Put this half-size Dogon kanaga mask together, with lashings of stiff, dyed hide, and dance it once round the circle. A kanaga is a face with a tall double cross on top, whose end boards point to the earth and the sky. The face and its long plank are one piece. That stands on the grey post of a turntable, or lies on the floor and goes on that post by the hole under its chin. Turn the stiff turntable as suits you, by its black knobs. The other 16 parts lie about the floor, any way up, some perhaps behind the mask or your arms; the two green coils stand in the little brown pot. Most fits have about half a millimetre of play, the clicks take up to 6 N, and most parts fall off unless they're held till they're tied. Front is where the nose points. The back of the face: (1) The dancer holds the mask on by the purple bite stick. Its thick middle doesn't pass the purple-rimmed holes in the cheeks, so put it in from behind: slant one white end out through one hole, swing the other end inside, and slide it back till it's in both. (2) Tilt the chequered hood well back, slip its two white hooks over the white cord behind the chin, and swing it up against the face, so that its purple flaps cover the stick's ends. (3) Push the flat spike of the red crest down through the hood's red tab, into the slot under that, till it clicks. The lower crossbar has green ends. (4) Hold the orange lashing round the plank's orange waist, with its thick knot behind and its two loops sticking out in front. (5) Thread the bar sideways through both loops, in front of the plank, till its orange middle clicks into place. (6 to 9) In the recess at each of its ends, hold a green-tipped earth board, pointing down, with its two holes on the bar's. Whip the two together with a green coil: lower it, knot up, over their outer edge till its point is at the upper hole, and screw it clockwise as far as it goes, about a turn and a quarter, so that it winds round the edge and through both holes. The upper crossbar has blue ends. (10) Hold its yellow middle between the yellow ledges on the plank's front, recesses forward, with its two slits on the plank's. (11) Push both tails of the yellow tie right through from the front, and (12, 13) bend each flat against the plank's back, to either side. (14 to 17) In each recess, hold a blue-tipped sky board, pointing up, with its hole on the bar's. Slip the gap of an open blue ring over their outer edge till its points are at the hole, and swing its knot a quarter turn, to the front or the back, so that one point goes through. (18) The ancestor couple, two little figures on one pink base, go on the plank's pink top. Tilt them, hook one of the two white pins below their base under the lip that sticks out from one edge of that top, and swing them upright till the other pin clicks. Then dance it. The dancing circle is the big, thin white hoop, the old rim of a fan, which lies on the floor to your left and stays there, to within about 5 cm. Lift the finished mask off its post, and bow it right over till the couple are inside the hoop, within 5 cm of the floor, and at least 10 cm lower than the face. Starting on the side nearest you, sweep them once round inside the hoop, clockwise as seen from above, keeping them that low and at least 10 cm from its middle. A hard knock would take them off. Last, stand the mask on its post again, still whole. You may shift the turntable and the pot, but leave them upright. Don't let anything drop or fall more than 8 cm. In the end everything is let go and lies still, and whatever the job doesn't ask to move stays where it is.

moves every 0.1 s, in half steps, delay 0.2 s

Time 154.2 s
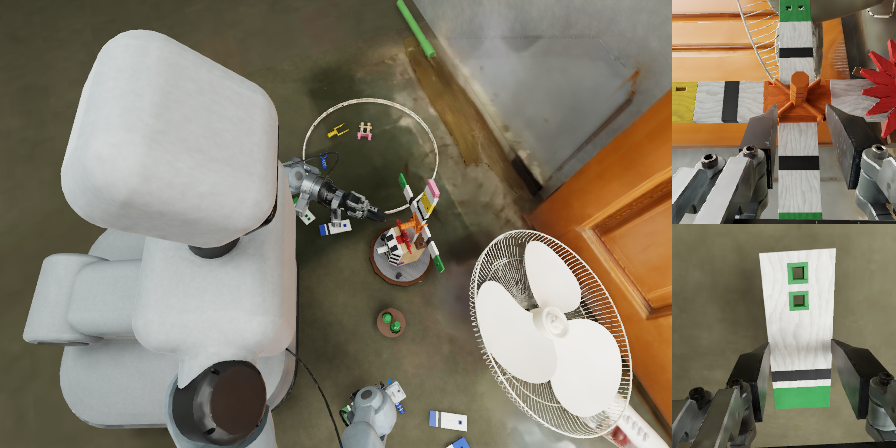C568 R520808232495600497552500414041e499672172 L536744354591501459499600500031e396688384

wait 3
L502512488512508506500
L504522476526516512500
L505520472530520511500
L505520468528520511500
L505524466528518511500
L505522462528518511500
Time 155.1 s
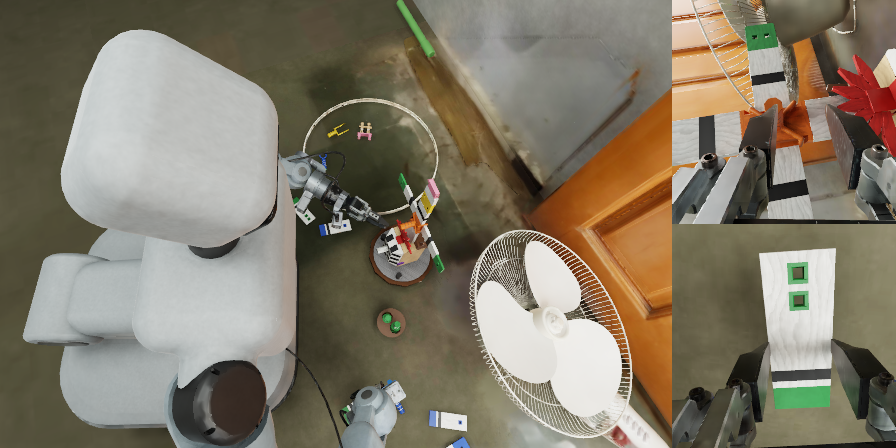C568 R520808232495600497552500414041e499672172 L536750349585517451491598518031e398686389

L507524456528520511500
L507524454528520511500
L509526454528520511500
L509526452528520509500
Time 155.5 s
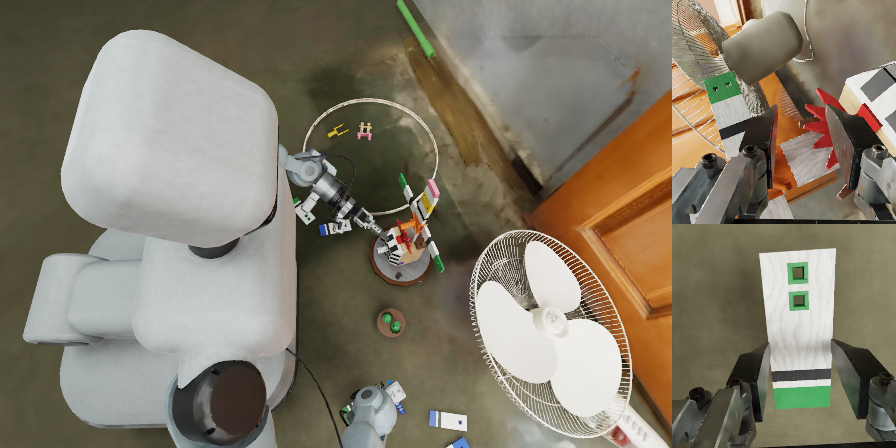C568 R520808232495600497552500414041e499672172 L536757342575537446485590541031e402685395

L511526452528520509500
L509528448528520511500e554528523
L511528448528522511500e562534521
L509530446528522511500
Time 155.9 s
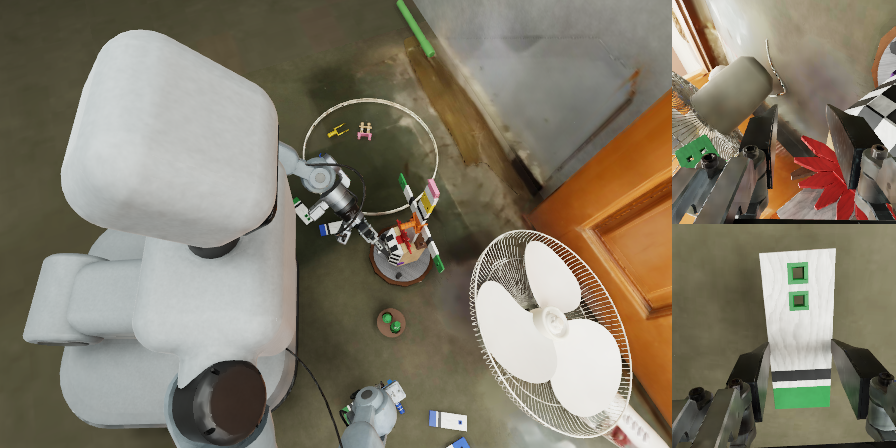C568 R520808232495600497552500414041e499672172 L537765333563556446484577562031e410690399

L511530448528520509500
L511528446526520510500e580546503
L511530448526520512500e592544504
L509532448528522511500
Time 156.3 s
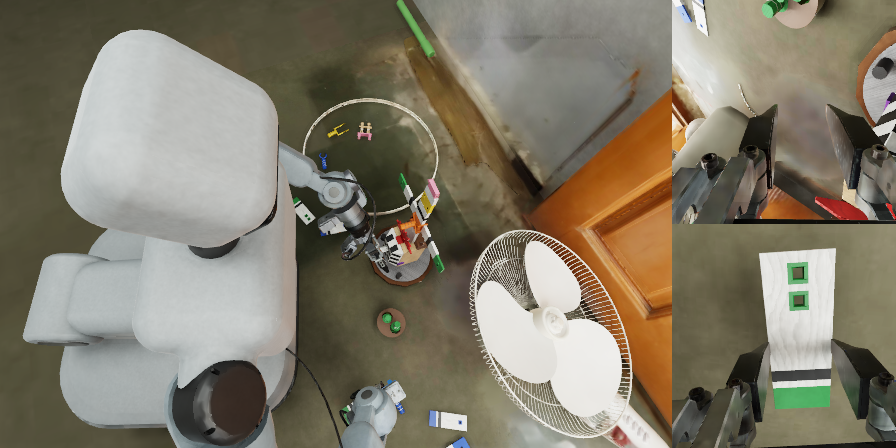C568 R520808232495600497552500414041e499672172 L538773324549573453488560579031e423698400

L509534448528520511500
L511534450528520511500e600546472
L511534452528520511500e612536476
L511534456530520511500
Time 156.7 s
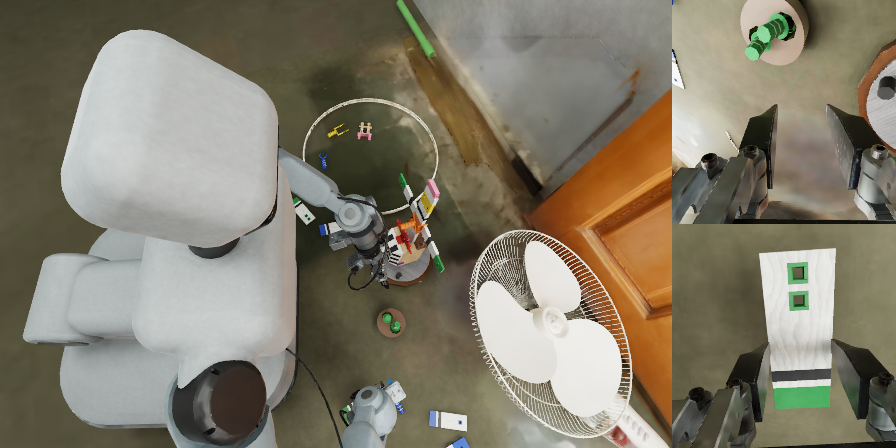C568 R520808232495600497552500414041e499672172 L538781315535586464496540591031e440709395

L507534452528520511500
L509534456528520511500e601524448
L507534462528520513500e613512456
L511530470528520511500
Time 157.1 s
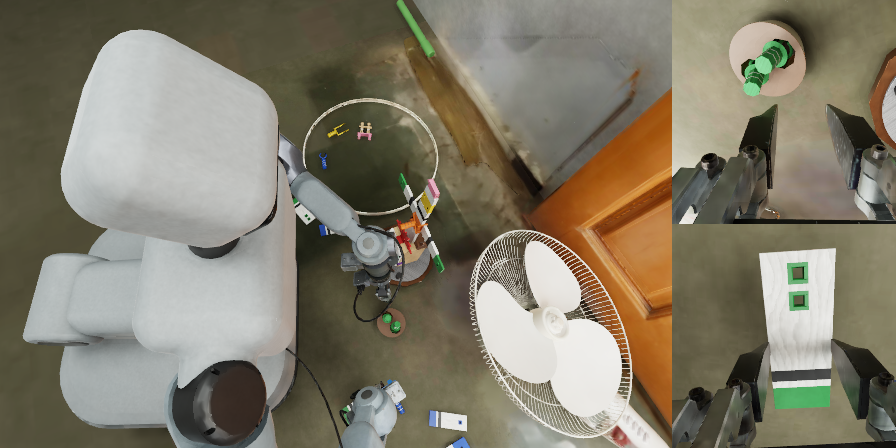C568 R520808232495600497552500414041e499672172 L539788306522595480507519598031e459717385

L508520480518512508500
L506518484516510506500e568492479
L504518488518512508500e576488477
L508514482518512506500
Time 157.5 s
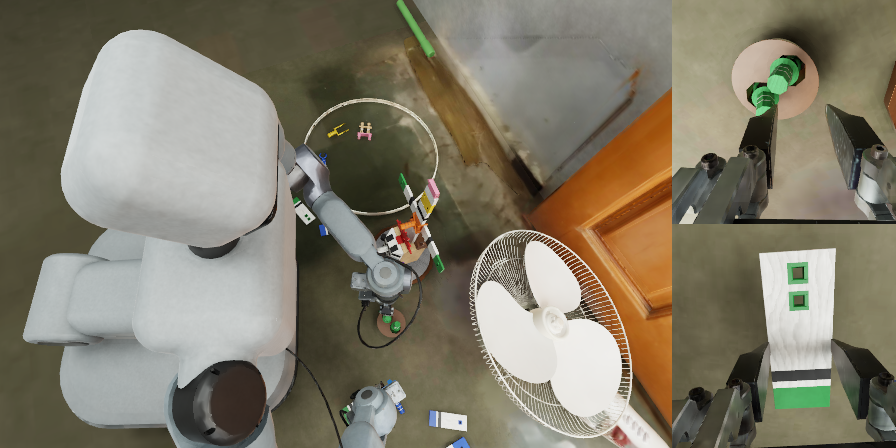C568 R520808232495600497552500414041e499672172 L540793300513599494517504599031e476718376

L508510490514508504500
L502510490510506506500e556484487
L504510494512506506500e566476491
L512508498516510502500
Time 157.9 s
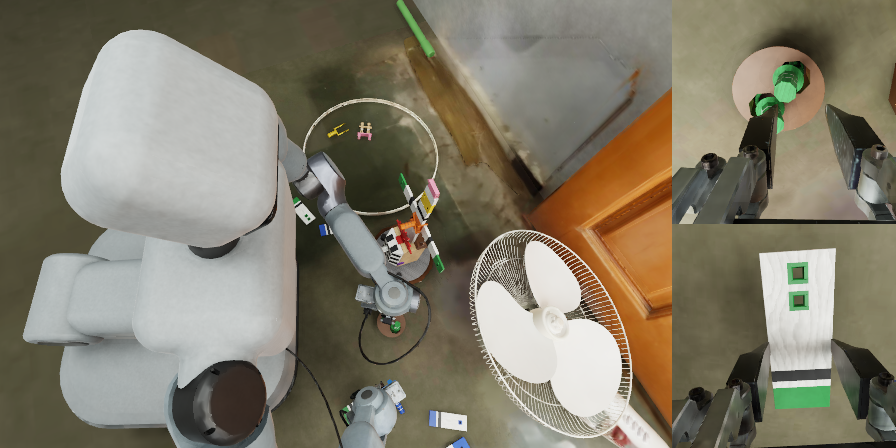C568 R520808232495600497552500414041e499672172 L540796297508600503524495597031e487717371

L506510490514510504500
L504508492512508504500
L508504500508504502500e548474493
L508502504e522486500
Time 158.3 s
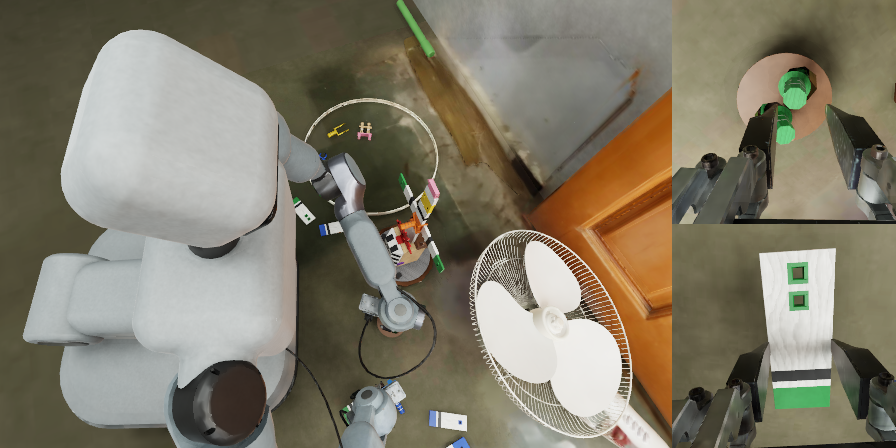C568 R520808232495600497552500414041e499672172 L540798295505599511530488595031e499712368

L506500502
hold
hold
hold
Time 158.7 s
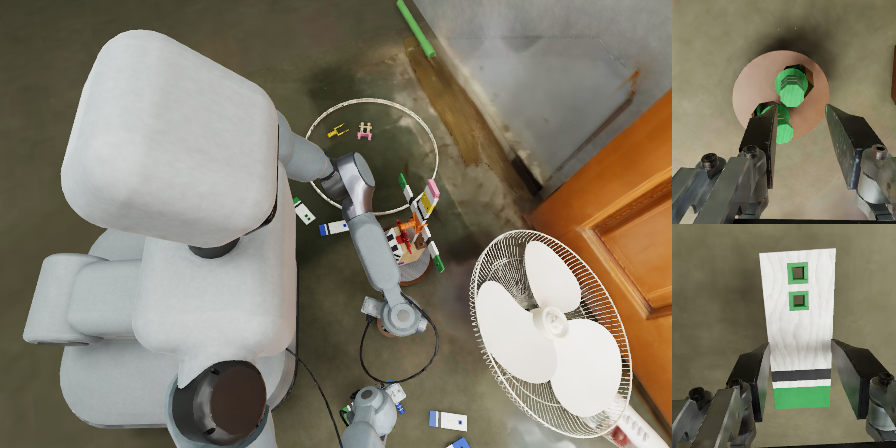C568 R520808232495600497552500414041e499672172 L541798295504599514531485594031e505709367

L500504498500508500500
L500510498500516502500
L500514498500518504500e538472503
L502514500500516504500e548464503
L508512508502512500500
L504514508502508500500
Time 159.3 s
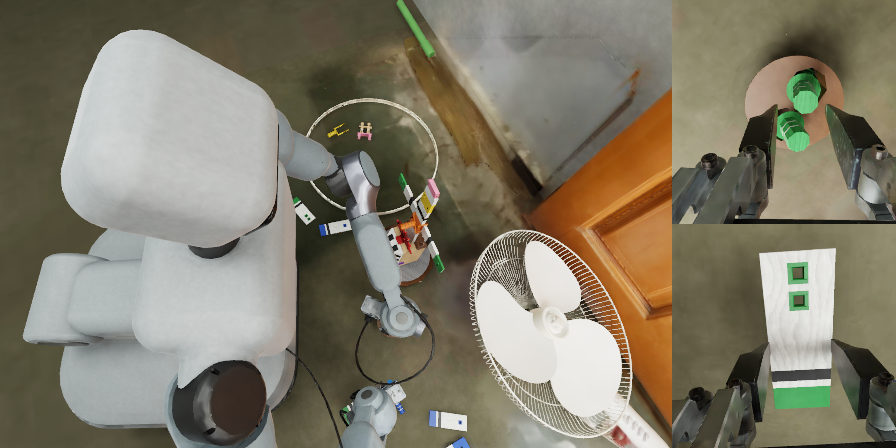C568 R520808232495600497552500414041e499672172 L540800293503599512541488590031e508707367

L500516504502506502500e530476497
L502514502502504502500e540466495
L510510506502506498500
L504512506
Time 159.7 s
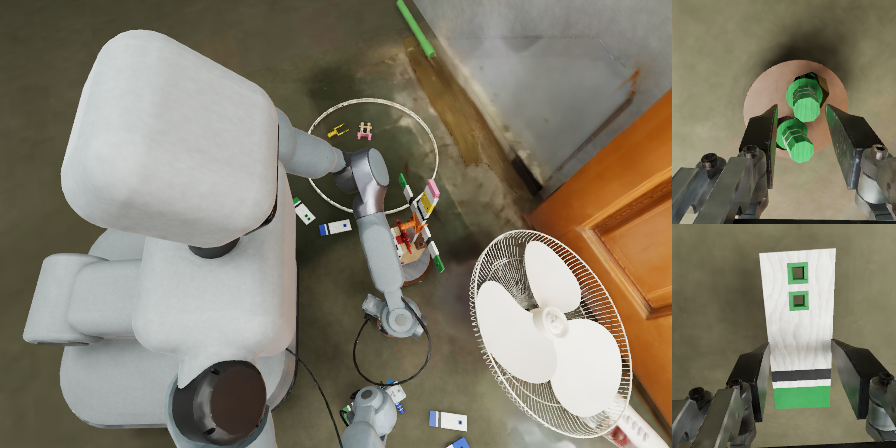C568 R520808232495600497552500414041e499672172 L540803294502599513546488588031e514703367

L500514504e526476496
L500516504e534470491
L508512506
L504512506
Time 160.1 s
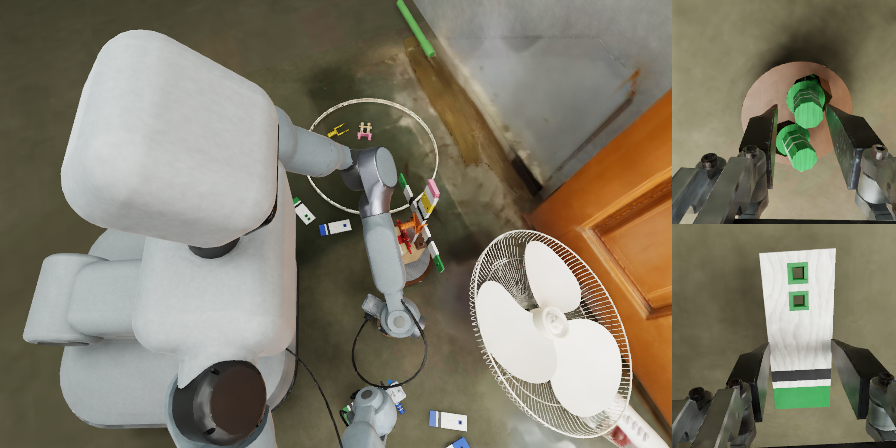C568 R520808232495600497552500414041e499672172 L540806294503599512547488587031e518699367

L500514504e520480490
L500516502e526476488
L506512506
L504508504
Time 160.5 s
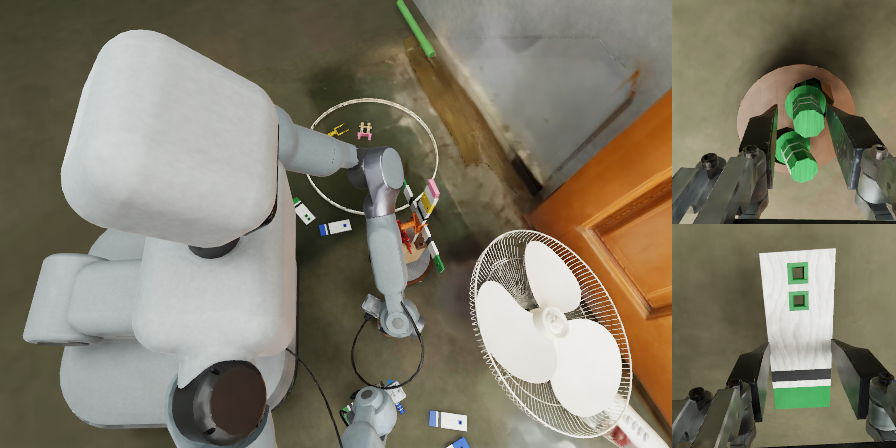C568 R520808232495600497552500414041e499672172 L540809295503599513547488587031e522696365

L502508502
L500504500e512488494
Le512488494
L504498500
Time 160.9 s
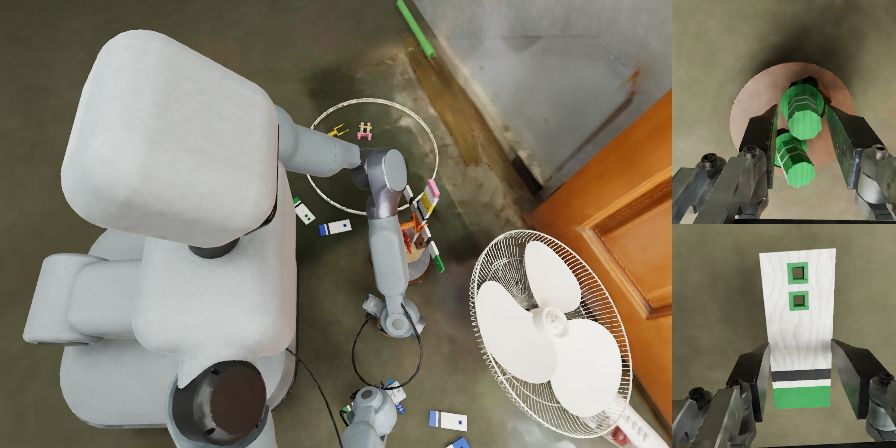C568 R520808232495600497552500414041e499672172 L541810295503599513547487587031e523694364

hold
hold
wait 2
L500500500500500500468
L500500500500500500468
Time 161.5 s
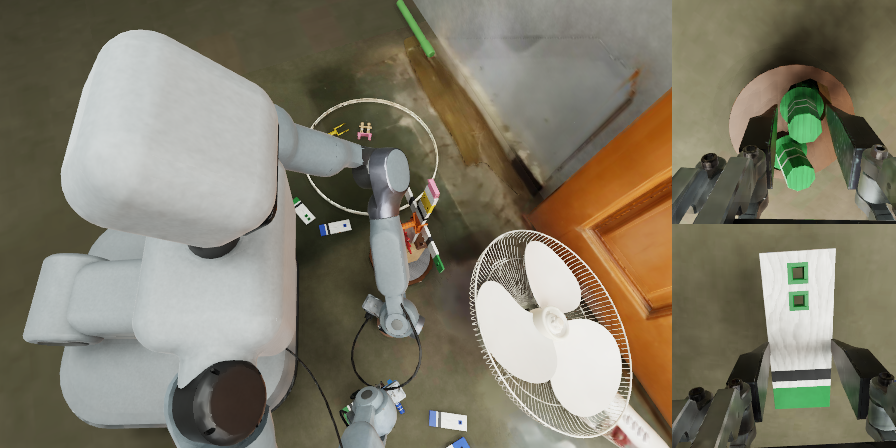C568 R520808232495600497552500414041e499672172 L541811296503599513548487587031e525693363

L500500500500500500480
L500500500500500500482
L500500500500500500482
L500500500500500500482
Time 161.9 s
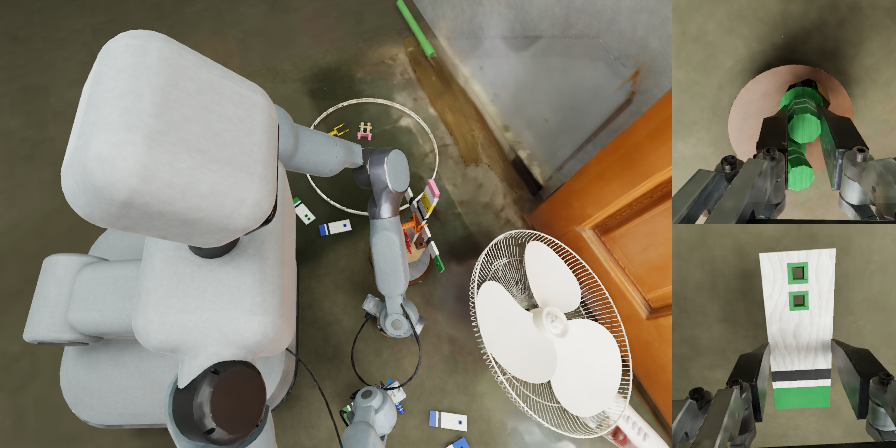C568 R520808232495600497552500414041e499672172 L541811296503599513548487587018e525692364

L500488500
L500476500
L502448498
L502426498e528456519
L504414494e534444519
L504414498
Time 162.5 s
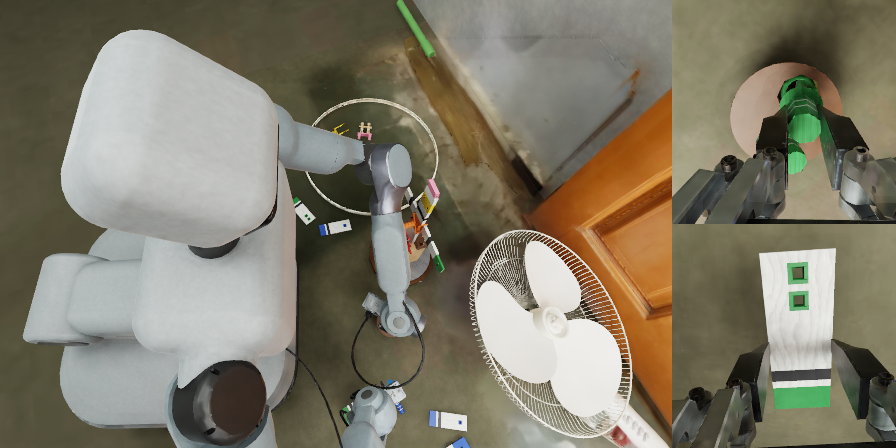C568 R520808232495600497552500414041e499672172 L541804296503599514547487587018e526690366

L500450498
L500482496e508484502
Le506492500
hold
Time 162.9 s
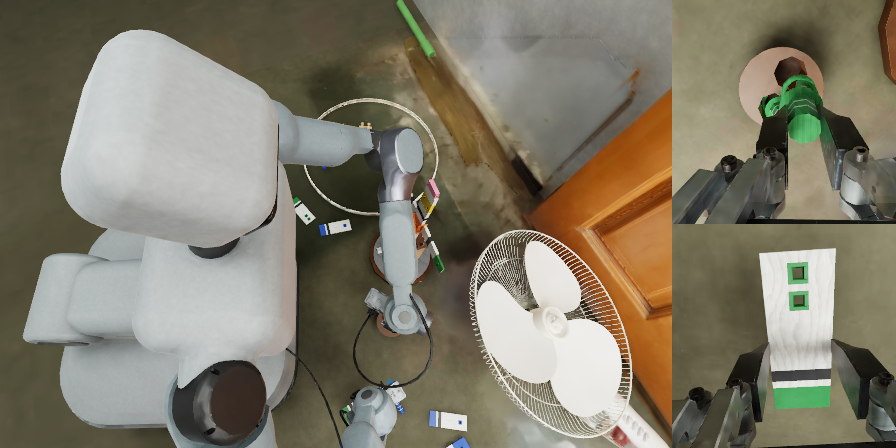C568 R520808232495600497552500414041e499672172 L541791295503599513547487587018e531682368

hold
hold
L502496500500500502490e502496500
L510482504500496504490e510480502
L522464508500492504490e520460506
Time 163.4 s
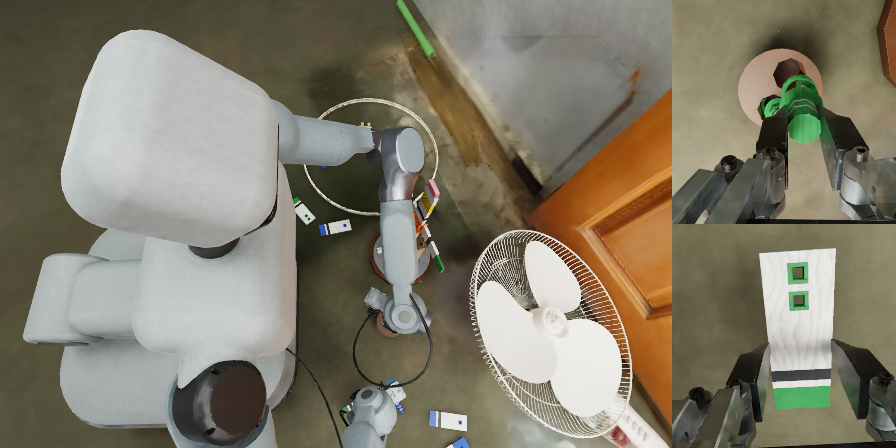C568 R520808232495600497552500414041e499672172 L541790296503599513548487587018e532680368

L536444511500490504490e528440507
L540426513500488506490e532422509
L544410513498484508490e532408511
L544396511498482508490e530396511
